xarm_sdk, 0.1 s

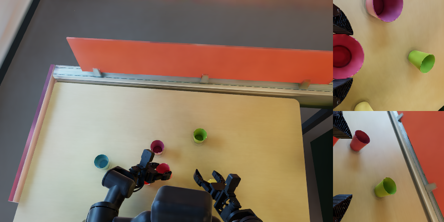R 297 -132 215, 75 37 -55, 10 -88 -46, 95. L 312 62 114, 35 -56 -75, -50 -79 36, 76. Camera 16 43 1495, 41 2 -91, 7 -100 1
right.set_servo_cartesian([296.8, -131.7, 214.8, -140.1, -44.2, -24.0])
right.set_gripper_position(767)
left.set_servo_cartesian([312.1, 62.4, 113.8, 154.5, -34.0, -17.4])
left.set_gripper_position(612)

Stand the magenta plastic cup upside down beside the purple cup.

right.set_servo_cartesian([312.5, -109.4, 215.0, -131.9, -38.9, -29.9])
right.set_gripper_position(620)
left.set_servo_cartesian([320.6, 68.6, 126.9, 144.3, -32.2, -7.3])
left.set_gripper_position(501)
